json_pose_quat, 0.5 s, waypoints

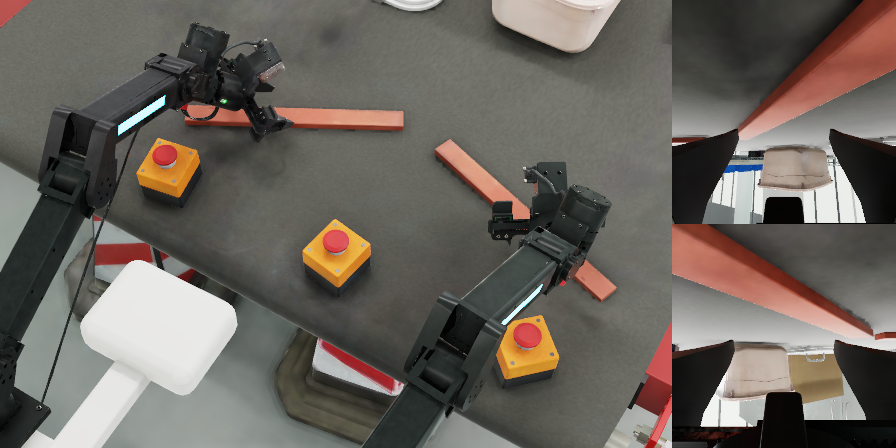R 697 -229 45, 70 46 -54, -54 84 1, 84. L 669 232 38, 63 -44 -65, 57 82 0, 83. Camera -297 -466 1350, 50 30 -81, 52 -86 0
{"right": {"position": [0.697, -0.229, 0.045], "rotation": [0.458, -0.246, 0.842, 0.142], "gripper": 0.084}, "left": {"position": [0.669, 0.232, 0.038], "rotation": [0.401, 0.274, 0.865, -0.125], "gripper": 0.083}}

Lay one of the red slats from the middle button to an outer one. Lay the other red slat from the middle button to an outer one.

{"right": {"position": [0.697, -0.229, 0.040], "rotation": [0.455, -0.244, 0.844, 0.142]}, "left": {"position": [0.671, 0.232, 0.042], "rotation": [0.408, 0.275, 0.862, -0.123], "gripper": 0.084}}
